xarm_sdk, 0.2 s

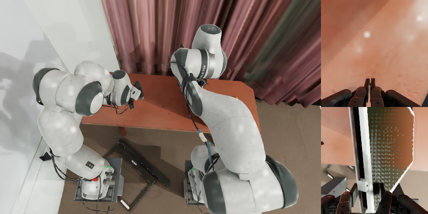R 337 -173 393, -2 7 -100, 0 -100 -7, 42. L 419 150 52, 4 -7 -100, -94 -35 -1, 6. Camera -180 -41 1171, 47 0 -88, 3 -100 2
right.set_servo_cartesian([336.9, -172.8, 393.3, -175.8, 1.1, 0.3])
right.set_gripper_position(399)
left.set_servo_cartesian([419.1, 149.8, 51.8, -179.5, -4.6, -69.7])
left.set_gripper_position(58)

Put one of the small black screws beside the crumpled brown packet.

right.set_servo_cartesian([348.1, -170.3, 398.4, -175.0, 0.0, 1.4])
right.set_gripper_position(27)
left.set_servo_cartesian([425.8, 223.5, 64.6, -180.0, -5.6, -70.7])
left.set_gripper_position(2)
